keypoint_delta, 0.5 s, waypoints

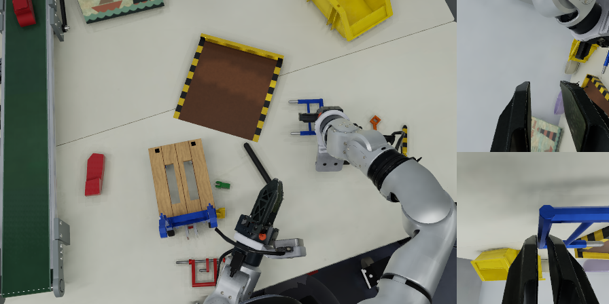R 185 907 402, -1 79 61, -100 1 -2, 8. L 77 797 224, 39 -26 88, 35 93 12, 24. Camera 947, 0 94 34, 100 0 0

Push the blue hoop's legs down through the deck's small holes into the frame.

R497495501490499499505499500 L500500500501504501498496499
